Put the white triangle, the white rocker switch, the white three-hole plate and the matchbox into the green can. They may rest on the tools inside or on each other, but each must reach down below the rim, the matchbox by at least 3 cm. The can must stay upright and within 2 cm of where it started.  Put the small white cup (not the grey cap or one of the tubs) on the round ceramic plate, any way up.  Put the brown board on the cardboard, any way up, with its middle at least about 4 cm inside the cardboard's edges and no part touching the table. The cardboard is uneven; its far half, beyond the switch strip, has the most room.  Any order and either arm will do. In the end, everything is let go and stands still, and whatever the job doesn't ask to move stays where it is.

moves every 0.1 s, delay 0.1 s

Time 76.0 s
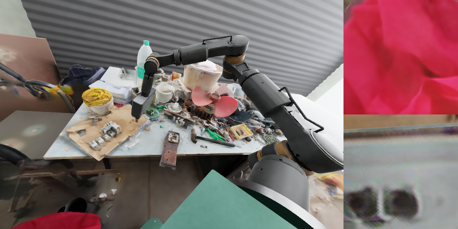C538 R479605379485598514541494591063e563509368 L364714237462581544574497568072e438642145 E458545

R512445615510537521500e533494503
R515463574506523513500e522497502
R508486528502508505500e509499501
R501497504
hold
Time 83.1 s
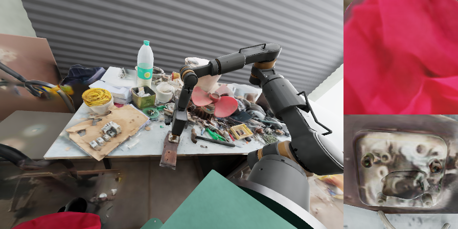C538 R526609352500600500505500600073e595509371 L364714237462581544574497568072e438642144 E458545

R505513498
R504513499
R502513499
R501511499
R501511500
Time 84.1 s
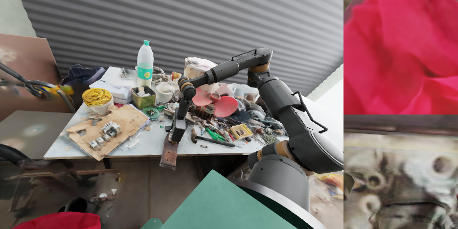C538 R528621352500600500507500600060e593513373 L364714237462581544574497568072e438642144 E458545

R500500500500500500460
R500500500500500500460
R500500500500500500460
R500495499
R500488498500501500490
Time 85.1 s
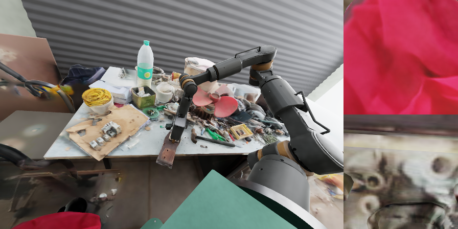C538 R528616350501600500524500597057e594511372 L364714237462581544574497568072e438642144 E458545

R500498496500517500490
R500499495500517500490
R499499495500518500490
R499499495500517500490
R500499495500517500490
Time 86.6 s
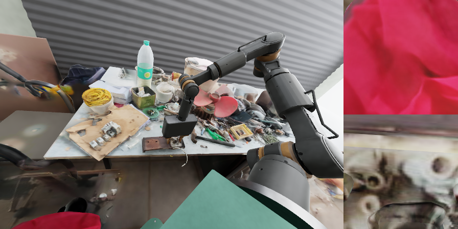C538 R527614342500600499596500528057e588501366 L364714237462581544574497568072e438642144 E458545

R500499495500517499490
R499498495500518499490
R499498495501518500490
R500498496501517500490
R500498497500517500490
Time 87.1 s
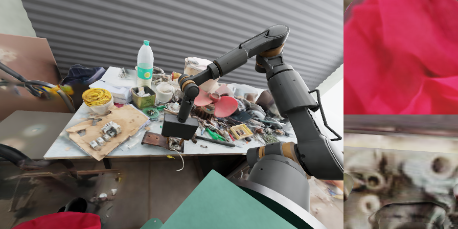C538 R527613339501600500600499493057e585497363 L364714237462581544574497568072e438642144 E458545

R499496496500516500490
R499494496500514500490
R499490498500507500490
R500487499
R500487499
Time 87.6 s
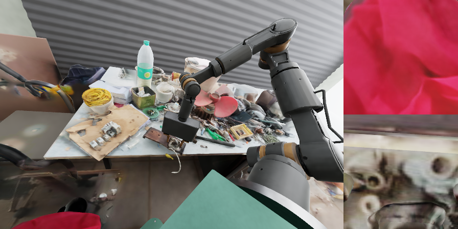C538 R526610337501600499596499471057e585493360 L364714237462581544574497568072e438642144 E458545

R499491500
R499491500
R500488500
R500486501
R500491501
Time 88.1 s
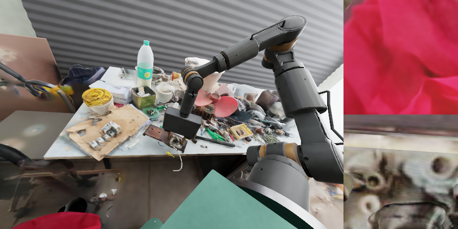C538 R527604337502600499596498471057e588491358 L364714237462581544574497568072e438642144 E458545

R499492500
R500488500
R499486500
R499491500
R500497501
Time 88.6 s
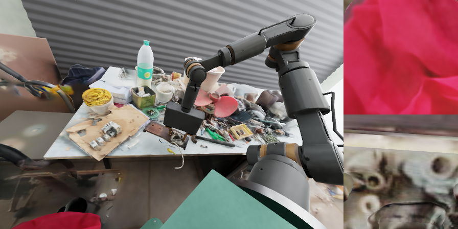C538 R526598337501600499596498471057e591490356 L364714237462581544574497568072e438642144 E458545

hold
hold
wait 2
R496500503501501500490e498500501
R487499512502503500490e490501502
R476497522503506500490e482502503
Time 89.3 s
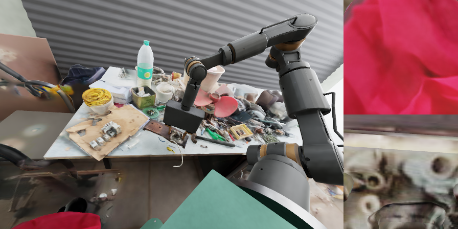C538 R525597339501600500595500470057e590490357 L364714237462581544574497568072e438642145 E458545

R466496531505509500490e473504505
R456495536506510501490e466507506
R449494536505512502490e461510506
R446493534505514502490e457513505
R443493532504515502490e455516504
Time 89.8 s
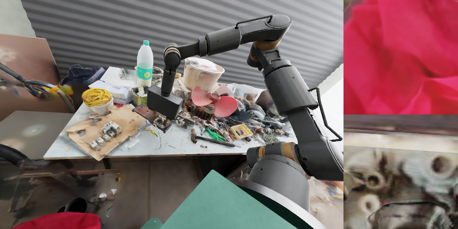C538 R503594357500600510587505451057e574494359 L364714237462581544574497568072e438642144 E458545

R443496526502515503490e454519503
R447497520501514503490e458520501
R453498514499514502490e461520499
R460501510498513502490e466519498
R469502507498511502490e474517499
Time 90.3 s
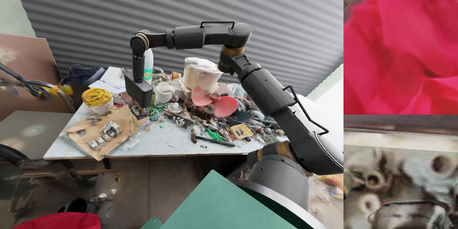C538 R476591370499599513570510429057e553503361 L364714237462581544573497568072e438642144 E458545

R477502503498508502490e481513499
R487502501499504501490e488508499
R496502500e495503499
hold
hold
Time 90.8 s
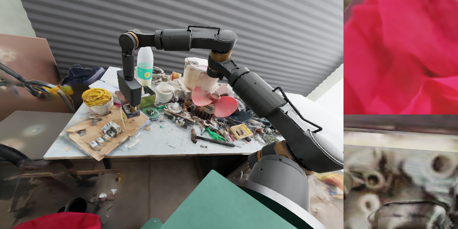C538 R468593371498599510562509422057e545508360 L364714237462581544573497568072e438642144 E458545

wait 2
R500506500
R500512500
R500513500
R500514500e495497495
R500514500e495496494
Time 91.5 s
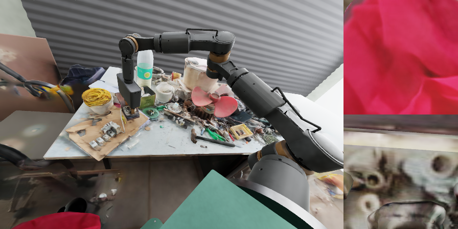C538 R467597371498599510562509422057e544510361 L364714237462581544573497568072e438642144 E458545

R501513502
R500513500
R500514499
R500514500
R500514500
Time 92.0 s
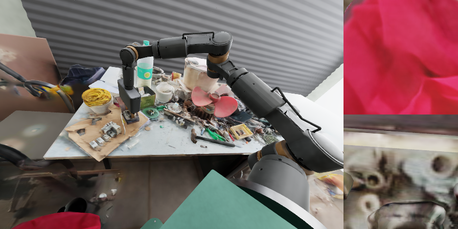C538 R467604372498599511562510422057e543510360 L364714237462581544573497568072e438642144 E458545

R500514500499501499490
R501511500
R500511500
R500512500
R501507500500500500516
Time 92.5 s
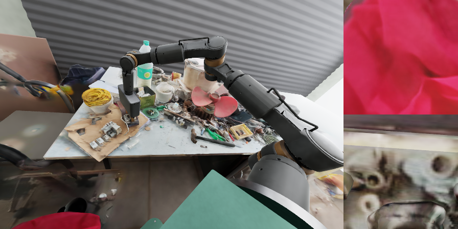C538 R467610372499600510561509421057e541514361 L364714237462581544573497568072e438642144 E458545

R501502499500500500516
R500500500500500500514
hold
hold
hold
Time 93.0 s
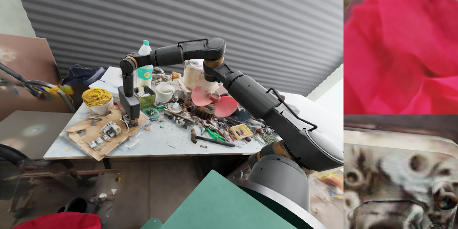C538 R467612371499600510561508421073e541514361 L364714237462581544573497568072e438642144 E458545

hold
R500494499
R500488500
R500487500
R499487500
R499486500
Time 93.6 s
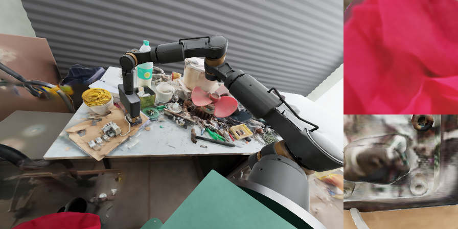C538 R467608371499600510561508422073e541513361 L364714237462581544573497568072e438642144 E458545

R500486500
R500486500
R500486501e501489494
R499487501e501489493
R499487501
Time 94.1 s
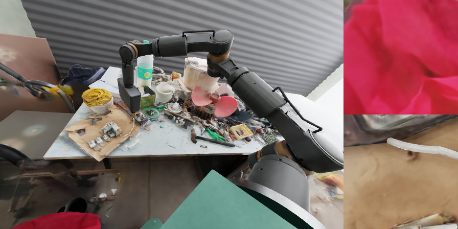C538 R467601371499600509561508421073e542509359 L364714237462581544573497568072e438642144 E458545

R500486500
R500487500
R500493500
hold
hold
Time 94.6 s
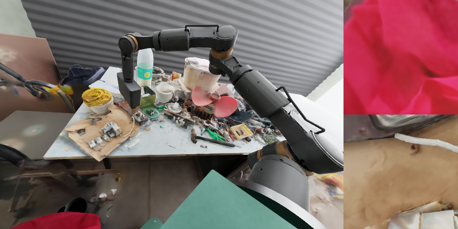C538 R467595372499600510561508421073e543506357 L364714237462581544573497568072e438642144 E458545

hold
R502501502500497500500e503500502
R508506508501489499500e508502507
R516511513501482498500e514505512
R521513515500478498500e519507515
R522513516500477498500e520507515
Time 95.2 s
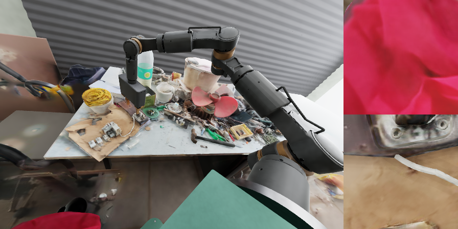C538 R471598375499599511577508437073e547507360 L364714237462581544573497568072e438642144 E458545

R519511513500481498500e517507512
R512507508500488498500e510505508
R504503503500496499500e503502503
hold
hold
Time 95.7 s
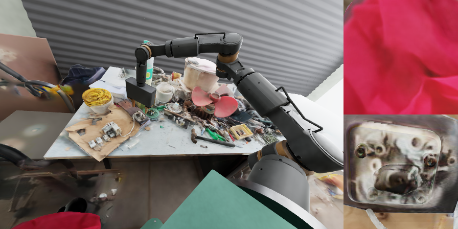C538 R478601380499599510590506457073e554509365 L364714237462581544573497568072e438642144 E458545

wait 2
R499506501499502504500
R498512501498504508500
R499513501498504509500
R500507501499502505500
R501507501499502502500
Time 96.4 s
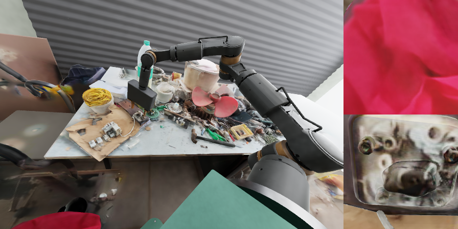C538 R477606380488599508587514452073e558511368 L364714237462581544573497568072e438642144 E458545

R499510501499502503500
R499509501499501503500
R500508501e499499499
R500508501e496499498
R500507501
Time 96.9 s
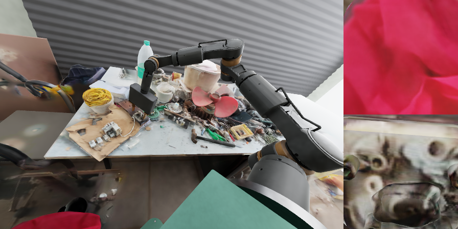C538 R477611380485599507585516450073e560512369 L364714237462581544573497568072e438642144 E458545

R499506501
R499507501
R499506500
R500504500
R500501500500500500460
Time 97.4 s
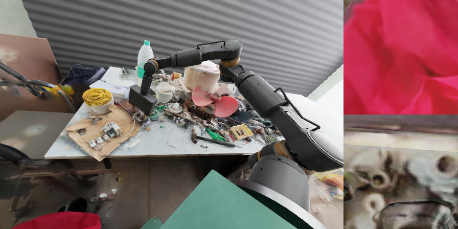C538 R476613381485599507585517450073e559513369 L364714237462581544573497568072e438642144 E458545

R500500500500500500460
R500500500500500500460
R500500500500500500460
R500500500500500500460
R500500500500500500460
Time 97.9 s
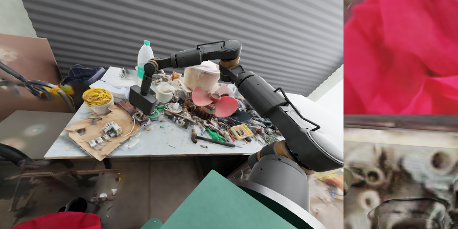C538 R476613381485599507585517450057e559513369 L364714237462581544573497568072e438642144 E458545

R499496500501499499490
R499491500
R498494500501495498490
R497498500501491497490
R496499499502491496490
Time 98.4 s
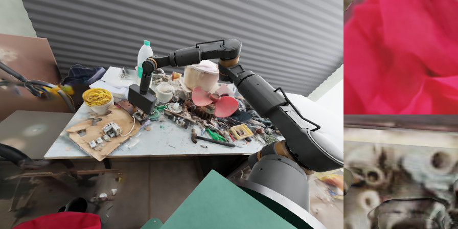C538 R476612381487599508588515456057e557513369 L364714237462581544573497568072e438642144 E458545

R497499499502493497490
R498499499501493497490
R498500500501493497490
R497500500501493497490
R497499499501493497490
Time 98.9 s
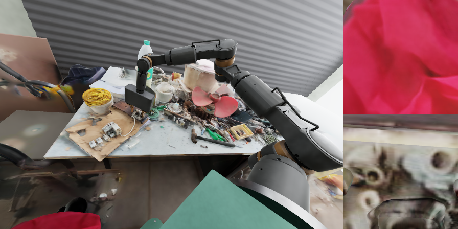C538 R475611381492599509595510469057e553514367 L364714237462581544573497568072e438642144 E458545

R497499499501495498490
R498501500501497499490
R499502500501498499490
R500503500500498499490
R499503500500498499490
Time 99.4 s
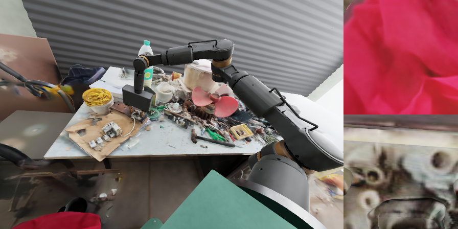C538 R474612381495599510597507477057e550514366 L364714237462581544573497568072e438642144 E458545

Re497496496
Re498495496
hold
hold
hold
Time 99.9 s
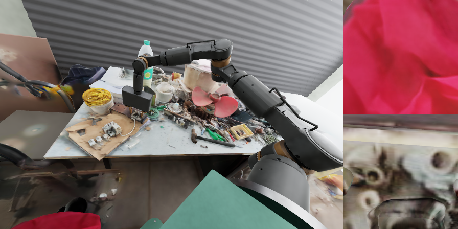C538 R474613381496599510597506478057e549514366 L364714237462581544573497568072e438642144 E458545

hold
R500500500500500500516
R500500500500500500516
R500500500500500500514
hold
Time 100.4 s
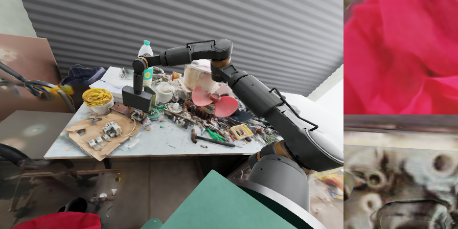C538 R474613381496599510597506478071e549514366 L364714237462581544573497568072e438642144 E458545

hold
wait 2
R500494499
R501488499
R501486499
R500490500
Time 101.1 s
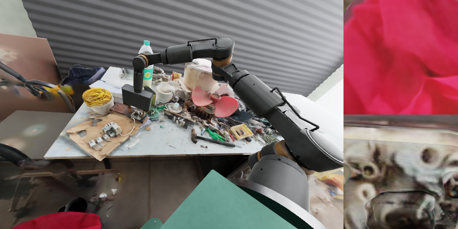C538 R474610381496599510597506478072e549513365 L364714237462581544573497568072e438642144 E458545

R500490500
R500488500
R499486500
R499490500
R500491501
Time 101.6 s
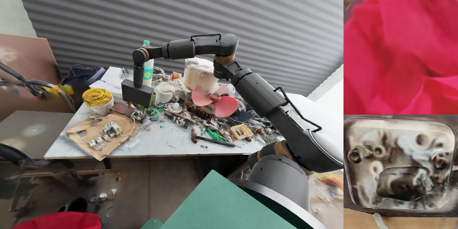C538 R474604380496599510597506478072e551510364 L364714237462581544574497568072e438642144 E458545

R500488501
R499486501
R500491500
R500491500
R500487501
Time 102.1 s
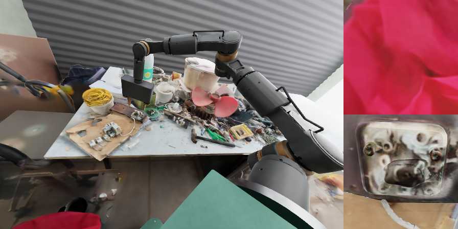C538 R474598381496599510597506478072e551508363 L364714237462581544574497568072e438642144 E458545

R499486501
R499491501e500492494
R500497500e500494495
hold
hold
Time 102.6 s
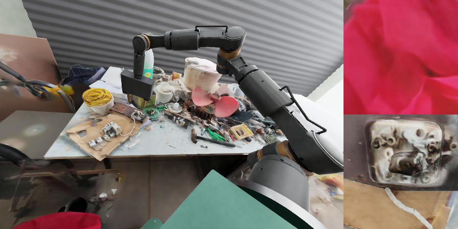C538 R474594381496599510597506478072e551505361 L364714237462581544574497568072e438642144 E458545

hold
hold
hold
hold
hold
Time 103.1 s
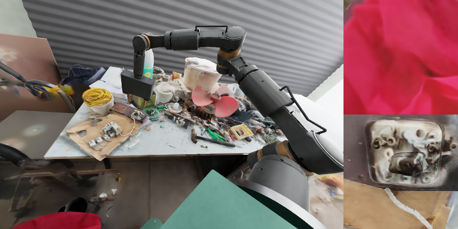C538 R474594381496599510597506478072e551505361 L364714237462581544574497568072e438642144 E458545

hold
hold
hold
hold
hold
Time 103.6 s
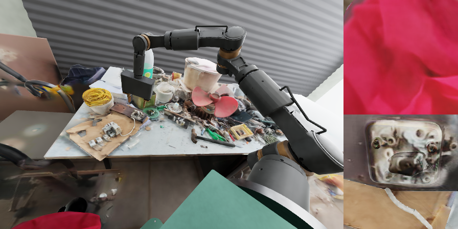C538 R474594381496599510597506478072e551505361 L364714237462581544574497568072e438642144 E458545

hold
hold
hold
hold
hold
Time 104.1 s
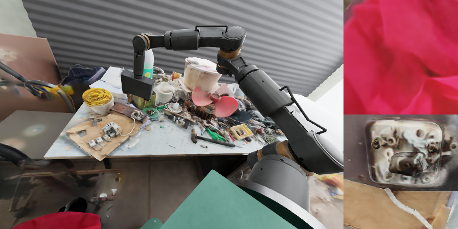C538 R474594381496599510597506478072e551505361 L364714237462581544574497568072e438642144 E458545

done
